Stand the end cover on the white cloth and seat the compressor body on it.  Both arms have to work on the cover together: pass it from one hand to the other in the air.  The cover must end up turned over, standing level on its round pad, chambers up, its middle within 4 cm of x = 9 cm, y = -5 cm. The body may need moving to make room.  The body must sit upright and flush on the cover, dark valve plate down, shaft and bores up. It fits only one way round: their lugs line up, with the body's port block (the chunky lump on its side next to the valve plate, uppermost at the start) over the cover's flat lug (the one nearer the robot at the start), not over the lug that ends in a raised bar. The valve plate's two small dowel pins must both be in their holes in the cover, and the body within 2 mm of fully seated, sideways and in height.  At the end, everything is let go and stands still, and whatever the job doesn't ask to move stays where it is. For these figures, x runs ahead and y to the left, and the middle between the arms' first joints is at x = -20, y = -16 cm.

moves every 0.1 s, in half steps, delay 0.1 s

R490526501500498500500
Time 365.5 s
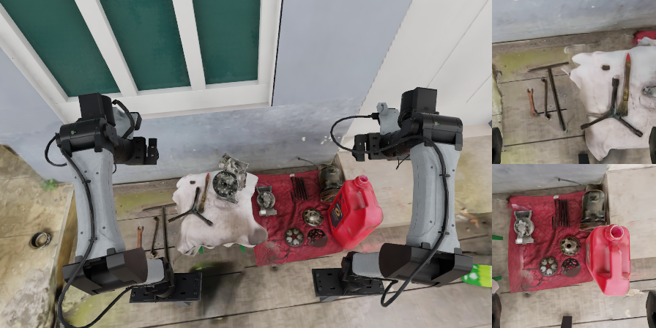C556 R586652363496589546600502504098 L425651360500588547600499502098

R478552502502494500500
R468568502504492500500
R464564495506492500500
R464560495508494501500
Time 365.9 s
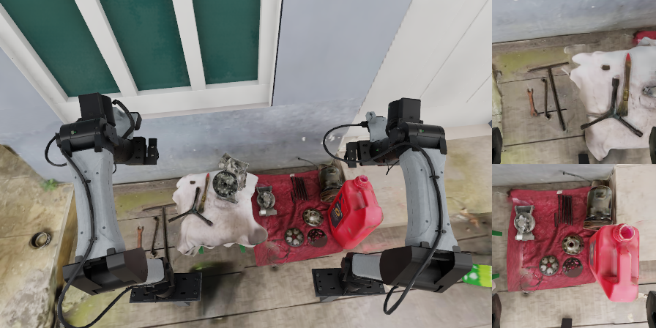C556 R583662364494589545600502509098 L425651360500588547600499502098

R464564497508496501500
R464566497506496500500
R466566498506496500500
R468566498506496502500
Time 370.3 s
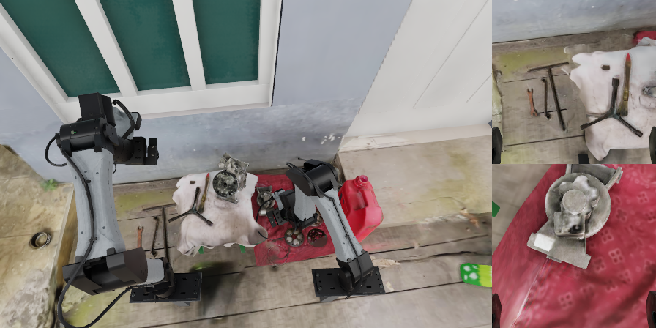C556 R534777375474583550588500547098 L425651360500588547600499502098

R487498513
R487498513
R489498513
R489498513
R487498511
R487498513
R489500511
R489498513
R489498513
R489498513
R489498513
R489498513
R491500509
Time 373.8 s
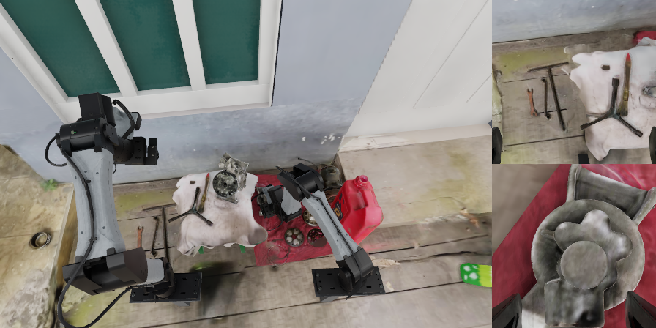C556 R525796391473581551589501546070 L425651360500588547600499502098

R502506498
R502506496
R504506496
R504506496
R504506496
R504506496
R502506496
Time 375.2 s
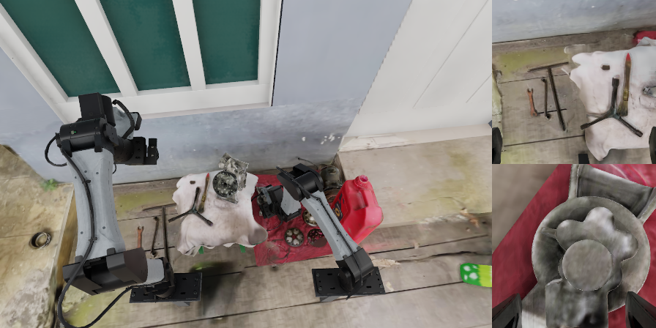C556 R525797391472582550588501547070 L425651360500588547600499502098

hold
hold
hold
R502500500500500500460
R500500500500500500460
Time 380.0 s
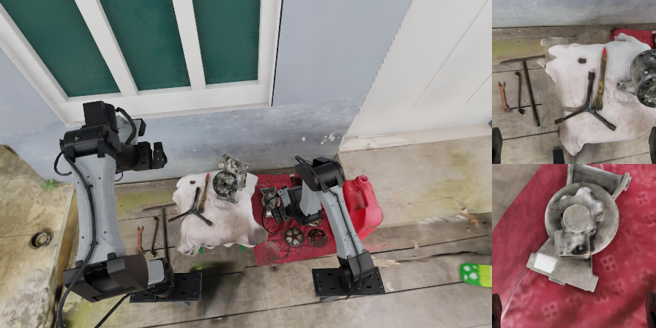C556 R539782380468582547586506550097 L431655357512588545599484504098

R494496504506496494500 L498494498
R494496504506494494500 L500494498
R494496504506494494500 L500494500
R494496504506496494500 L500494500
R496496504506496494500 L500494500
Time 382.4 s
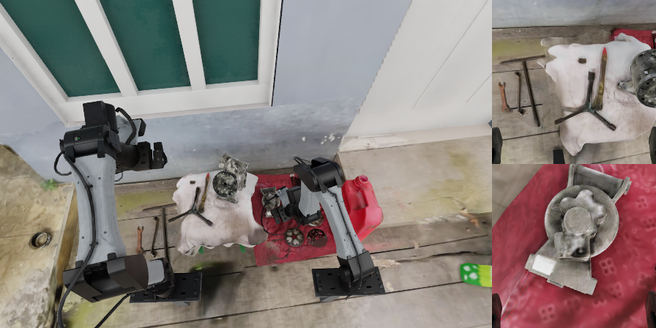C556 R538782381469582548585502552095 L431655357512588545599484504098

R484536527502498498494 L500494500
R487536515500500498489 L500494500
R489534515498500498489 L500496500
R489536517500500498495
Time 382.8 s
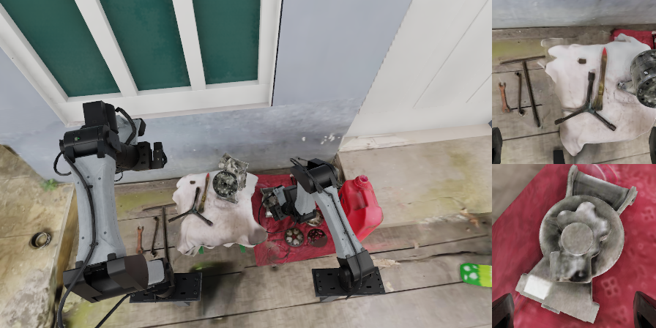C556 R535787385468581549585501553078 L431655357512588546599484504098

R491530515
R493524510
R494520506498500500494
R494518506498500500494
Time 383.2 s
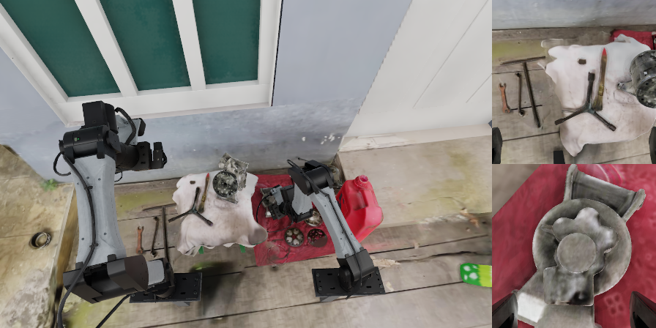C556 R534792388468581550585501553074 L431654357512588546599484504098

R494518504
R494518504
R494518504
R496516504
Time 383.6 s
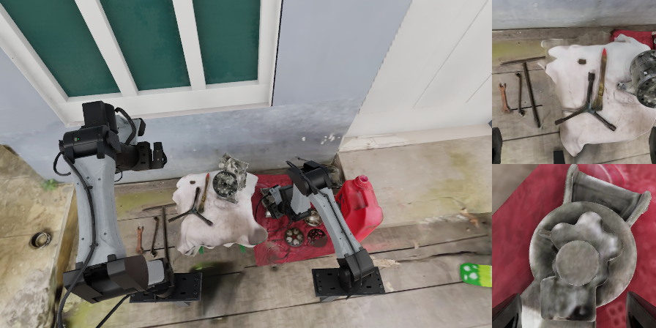C556 R533794390468581549585501553070 L431654357512588546599484503098

R498512500
R498508498
R500506496
R500506496
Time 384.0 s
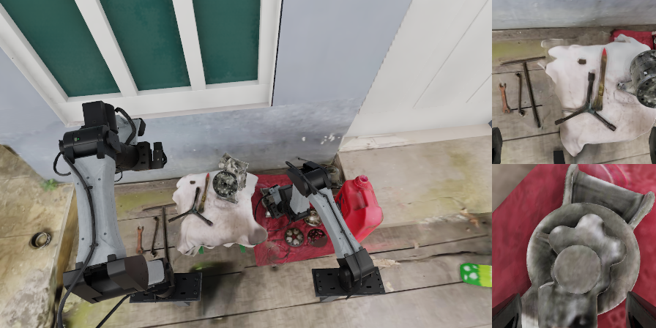C556 R532795391468581549585501553070 L431654357512588546599484503098

R500506496
R500506496
R500504496
R500504496
R500506496
R500504496
R500506496
R500504496
R500506496
R500506496
R500504496
R500504496
R500506494
R500504496
R500506496
R500504496
R500504494
R500504496
R500504496
R500504496
R500504496
R500508494
R501510492
R501512490
R501512492
R498506496
hold
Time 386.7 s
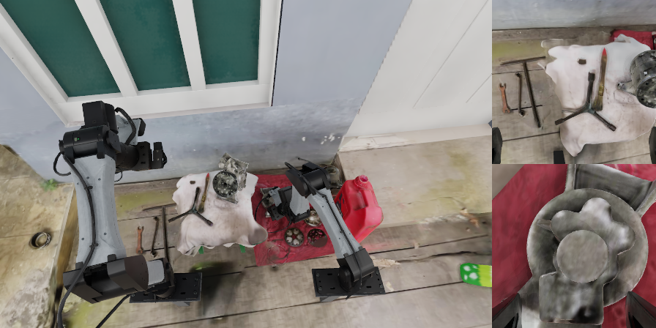C556 R533798389469582548585501553070 L431654357512588546599484503098

R498498504
R498498504
R498498504
R498498504
R498498504
R498498504
hold
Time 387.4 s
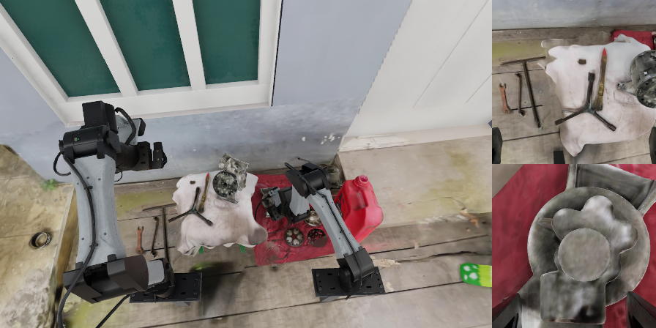C556 R532798389469582548584501553070 L431654357512588546599484503098

hold
hold
hold
R500498502500502500460
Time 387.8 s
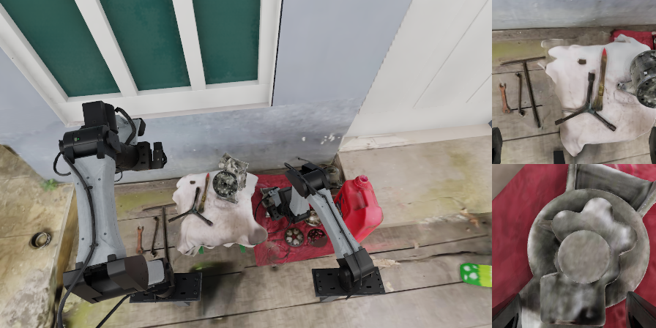C556 R532798389469582549585501553070 L431654357512588546599484503098

R500500500500500500460
R500500500500500500460
R498500500500500500460
R498500500500500500460
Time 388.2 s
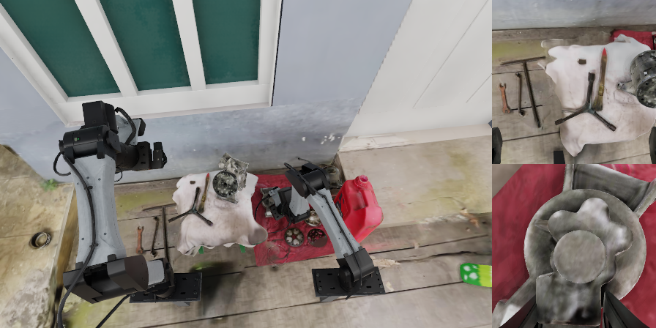C556 R533798389469582549585500552041 L431654357512588546599484503098

R498500500500500500460
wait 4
R500482502
R502466506502498502490
R503440510506498504490
R507414513508498505490
R505388516509498511490
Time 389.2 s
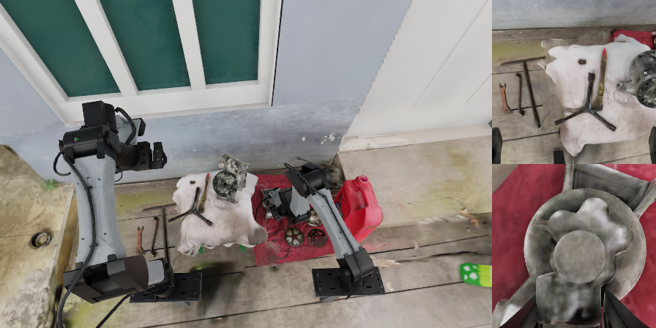C556 R534797387470583548585501552041 L431654357512588546599484503098

R500364530513496517490
R493374548517496519490
R495372542516496523490
R501374520512496527490
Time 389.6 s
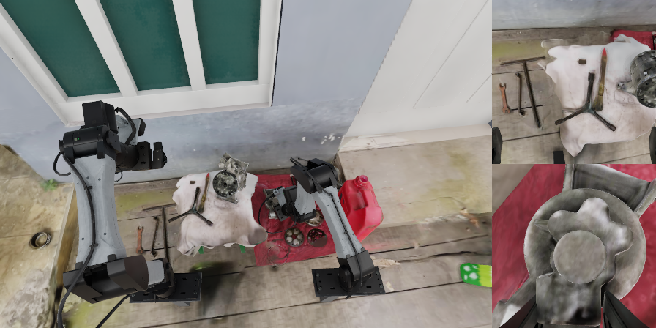C556 R536787384468583546585504552041 L431654357512588546599484503098

R506378502508496527490
R504374502510496533490 L508502497500500494500
R502368502510494535490 L517502493501500488500
R502364498509494539490 L525504490501498482500
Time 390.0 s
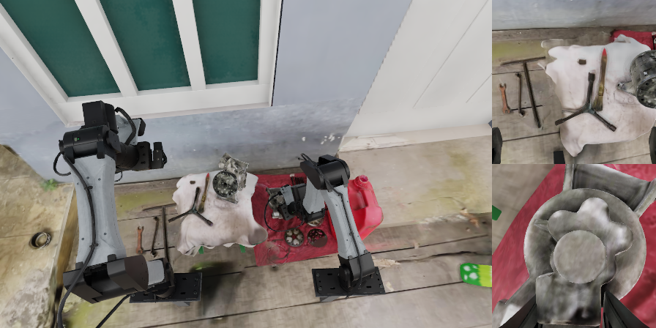C556 R539776379461581544585513550041 L431654357512588546599484503098

R495388508510494531490 L525506490501498482500
R494390504508492533490 L535510487500498474500
R494386494506492532490 L543514483500498468500
R501370488505492536490 L552514480499496462500
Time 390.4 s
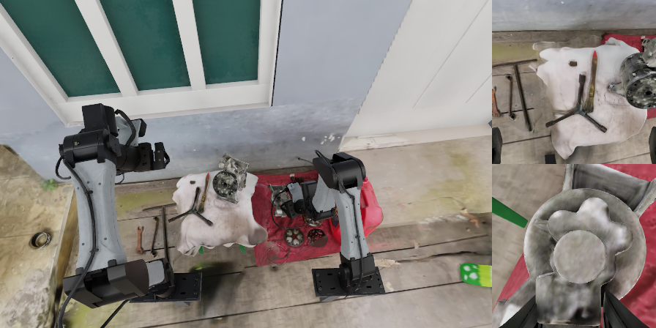C556 R541765375453578542584524549041 L434654356518586548598478503098

R494390504512492531490 L541510483498496470500
R489386507514492533490 L543510485498496468500
R492382499510492535490 L545512483499498464500
R495368490507492539490 L554514480499498460500
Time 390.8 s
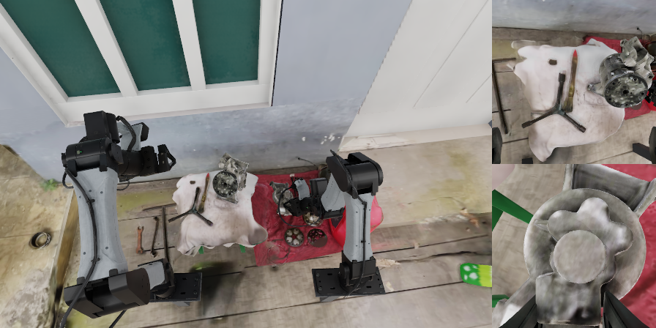C556 R543755373445573540581535547041 L439655354527582550594466504098

R492386503514492533490 L543508483498498468500
R487384507516490533490 L543508483496498466500
R488382497510490535490 L547510483497498464500
R490366495509490539490 L554514480497498460500
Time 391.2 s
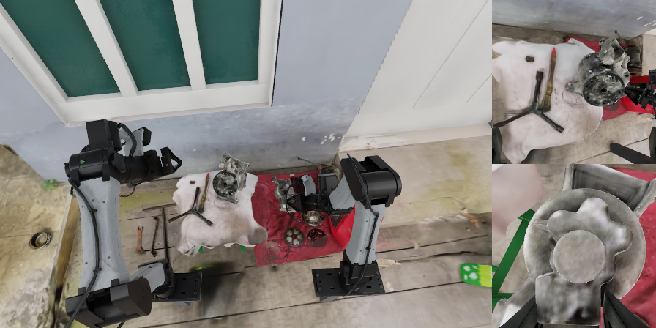C556 R544743371438568539577545545041 L444656352537577552589454504098

R488382503516490533490 L543510481496498468500
R486380503515490535490 L548508479496500466500
R488378493512490535490 L551510482497500464500
R490364493511490539490 L556514478495500460500
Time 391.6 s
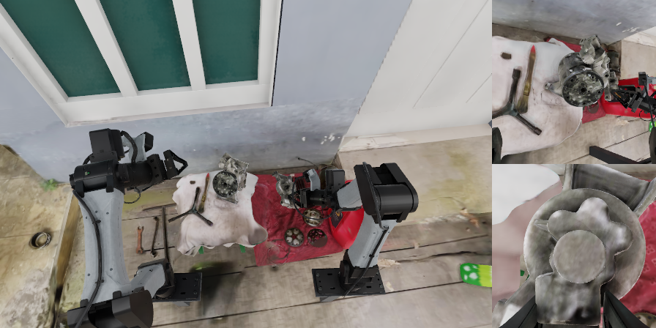C556 R544732370431562538572554543041 L450656351546570555582443504098

R488378503518490533490 L546512479492500465500
R482376503517488535490 L546512477493500463500
R480372499515488539490 L550512478495502462500
R480356501517490541490 L556514474493502457500
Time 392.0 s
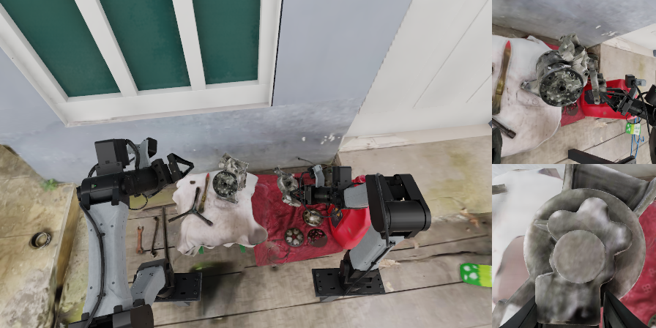C556 R543722368425555537566563540041 L455657349554561558573432503098

R474342502519490545490 L558512472491502455500
R468342496515488547490 L560514470489500455500
R467350492513488547490 L556518470487500455500
R459352489513488547490 L554520470485500455500
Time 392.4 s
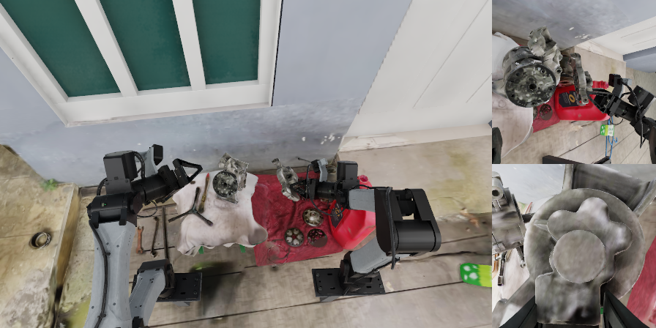C556 R541708368418543538556573539041 L463657347564548561561421499098

R455354483511488547490 L552522472481500455500
R450368468503484544490 L550524472481500457500
R447384456495484544490 L548526473479500456500
R447394454493484544490 L546530475479498458500
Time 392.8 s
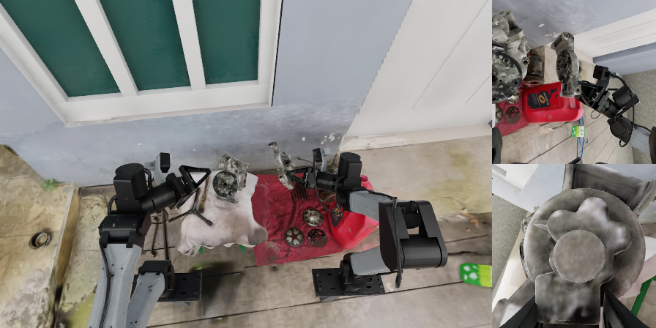C556 R535690371412524541541580543041 L471657344572532561545411494098

R447398454493486542490 L542532479479496460500
R449400458489488539490 L539536483477494462500
R451402460489492537490 L535536488477492462500
R456402469491498537490 L533536492479490464500
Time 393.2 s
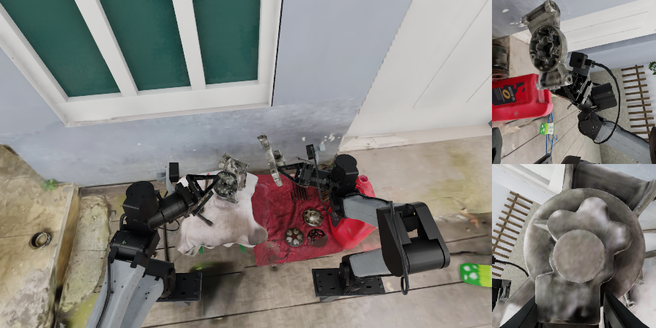C556 R524678366406506534521588542041 L480657339579516559526404491098

R462402475493502536490 L538536495479490460500
R465404481495504536490 L544538495481488459500
R483424491500508526490 L549538510481486463500
R500440498505510516490 L548540528478484470500
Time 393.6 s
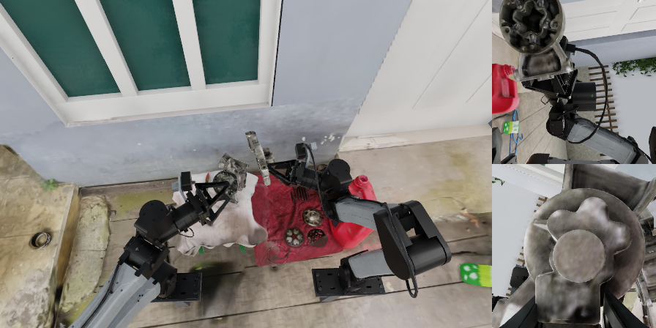C556 R515668362405493530505593536040 L489656335583497556503401489098

R512456503507510511490 L543542547477482484500
R514456501514510507490 L538548551478484496500
R512454499518508505490 L531542544482488501500
R512454497520506505490 L526530532488492501500
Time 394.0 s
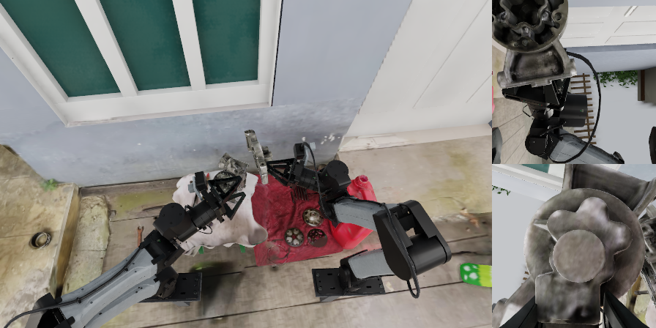C556 R515667362406492532502595530040 L498658340580491560493400494098

R510454495522506506490 L517518519492496499500
R510452495522506506490 L515508513
R510452495522506506490 L515500513
R510452495522506506490 L517500511
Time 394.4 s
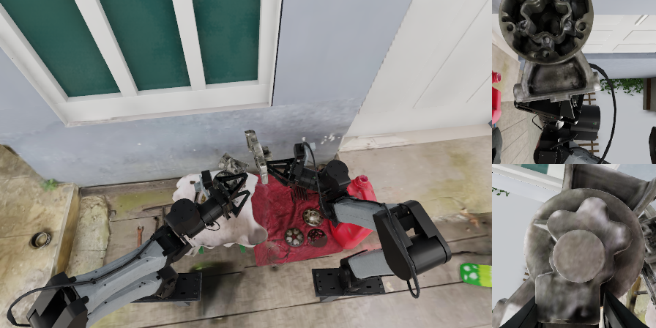C556 R515667363406493533503596529040 L501662344578494562494400498098

R510452495522504506490 L519494511
R511452493522504506490 L519488511
R511454493522504506490 L519486511
R511452493522504506490 L515490509
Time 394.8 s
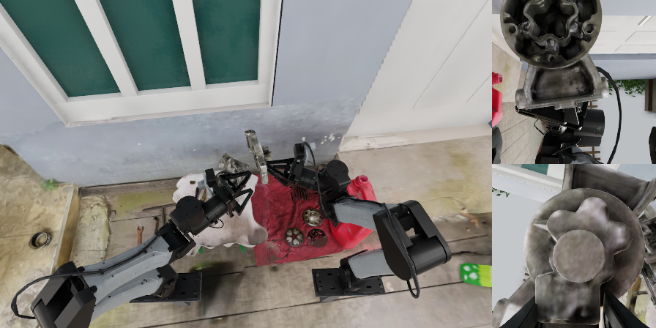C556 R515667363406493533503596529040 L503663346578495562495400499098

R511452493522504506490 L512490505
R511454493522504506490 L508490503
R511454493522504506490 L506490500
R511454493522504506490 L506488500
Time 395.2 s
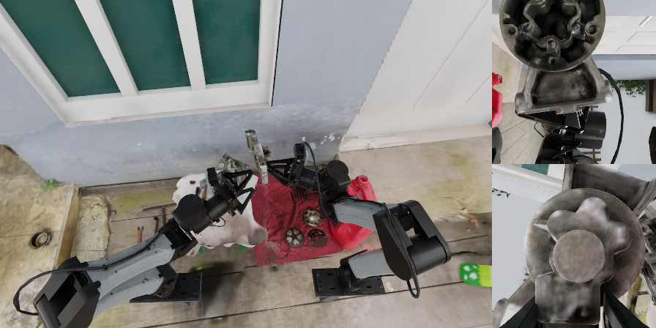C556 R515667363406492533502596529040 L504663347578496562495400499098

R510456495522504504490 L506488500
R510456495522506504490 L506488500
R511456493522504504490 L506490500
R510454495522506504490 L506490500
R510454495522506504490 L506494500
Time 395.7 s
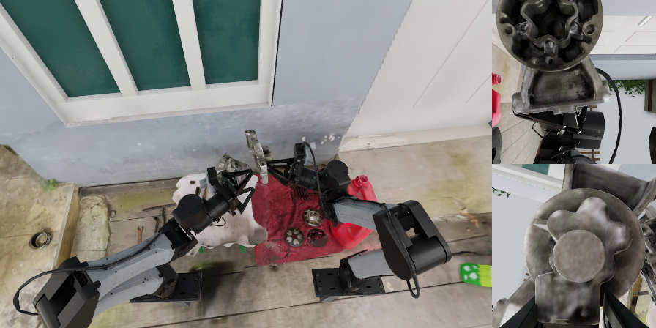C556 R515667363406492533502596529040 L504663347578495562495400499098

R511454493524506504490 L504496500
R511452493526504506490 L504494500
R511452493526504506490 L504494500
R511454493524504504490 L504494500
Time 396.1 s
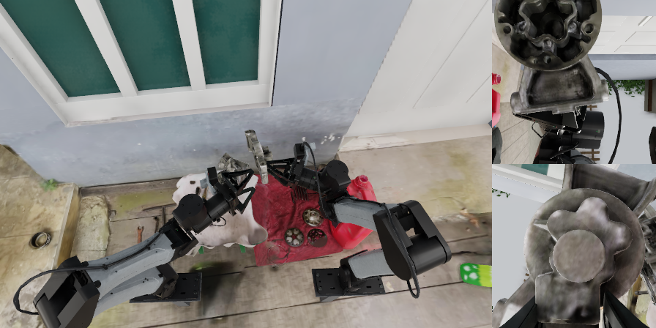C556 R515667363406492533502596529040 L504663347578495562495400499098

R510460495520504503490 L504494500
R510460495520504503490 L504494500
R510458495522504504490 L504494500
R510458495522504504490 L504494500
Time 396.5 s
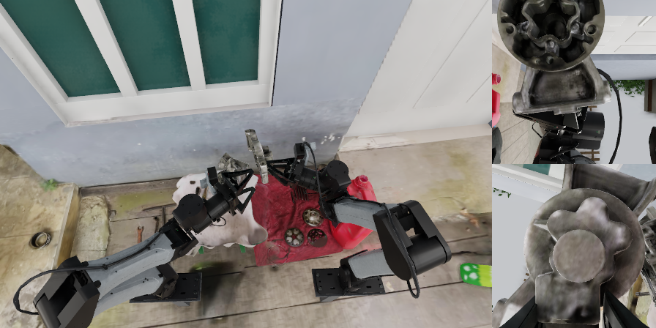C556 R515667363406492533502595530040 L504662347578495562494400499098

R510458495522504504490 L504494500
R510458495522504504490 L502496500
R511458493522504504490
R509458493520504503490
R506464494518504503490
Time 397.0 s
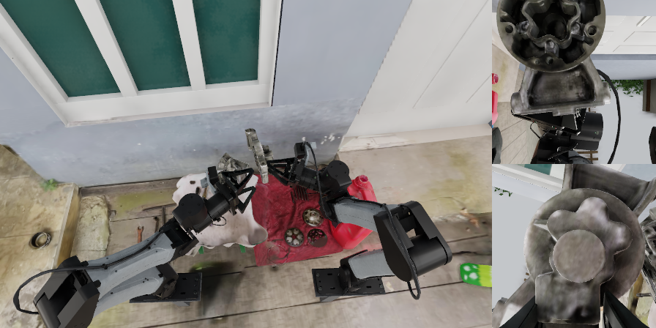C556 R515665362406491533501595532040 L505662347578494562494400499098

R506474498514504501490
R506478498512504501490
R506478498512504501490
R506478498512504503490 L511502509494500498500
R506478500512504503490 L523502518490498497500
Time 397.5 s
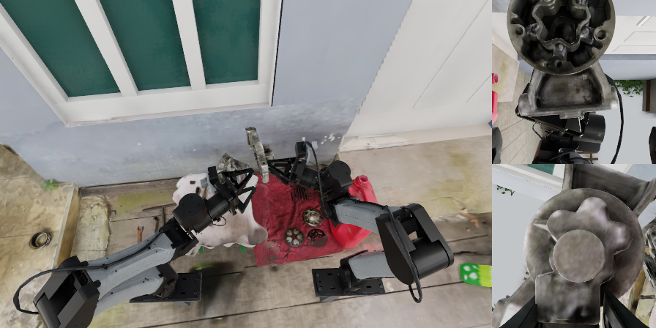C556 R515664362406490532501594533040 L505662347578495562494400499098

R506480500512504501490 L532500526490498495500
R506482500510504501490 L530496526492498495500
R506482500510504501490 L520498522494498496500
R506482500510504501490 L517498517
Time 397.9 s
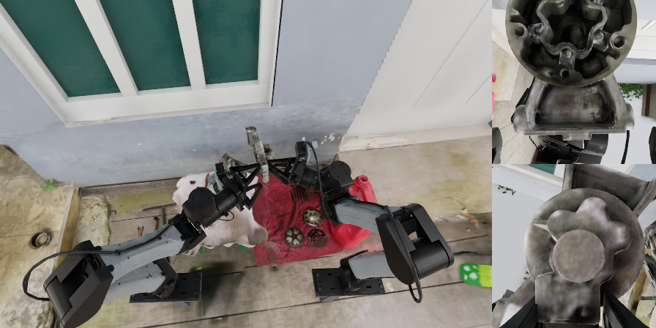C556 R515663362406489532501594534040 L510662351578496563492400504098

R506482500510504501490 L515498515
R504482500510504501490 L515498513
R504484500508504501490 L513498511
R504486500506502500490 L510498507
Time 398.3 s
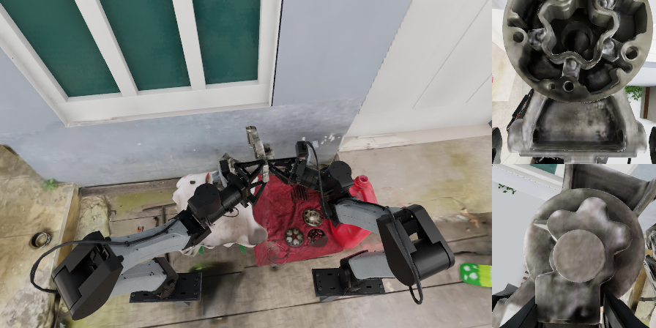C556 R515663361406488532501593536040 L513662353578496563491401505098

R504490502 L509498509
R504490502 L511500509
R504490502 L513500511
R504490502 L509500509
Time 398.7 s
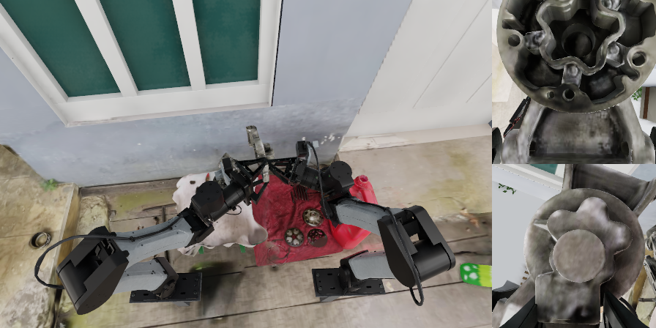C556 R515662361406488532501593536040 L515662355578496563491401505098

R504490502 L504500504
R502490502
R502492502
R502494502
